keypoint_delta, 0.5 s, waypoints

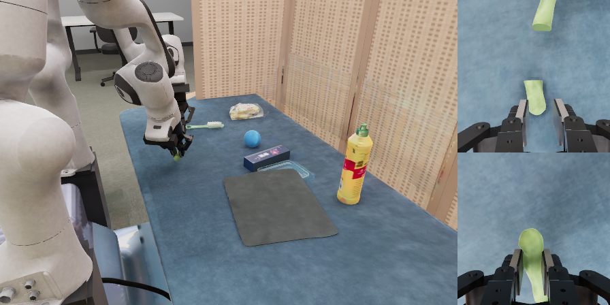R -165 516 936, 9 91 40, -98 2 18, 16. L -180 513 1089, 9 91 -41, -97 0 -23, 21. Camera 573, 0 48 87, 100 0 0

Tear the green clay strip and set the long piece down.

R551498369463500511493499497 L502514473479511516520511535
